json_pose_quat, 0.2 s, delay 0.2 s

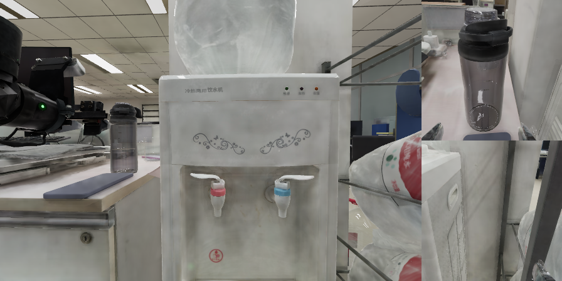R 246 -298 155, 100 -2 -6, -2 -100 2, 88. L 430 243 128, 99 -5 -14, -5 -100 0, 57. Camera 74 -10 108, 100 1 -3, 1 -100 -1
{"right": {"position": [0.246, -0.298, 0.155], "rotation": [0.014, 0.727, -0.002, 0.686], "gripper": 0.088}, "left": {"position": [0.430, 0.243, 0.128], "rotation": [0.015, 0.755, -0.018, 0.655], "gripper": 0.057}}

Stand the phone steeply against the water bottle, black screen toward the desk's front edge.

{"left": {"rotation": [0.014, 0.755, -0.019, 0.655], "gripper": 0.052}}
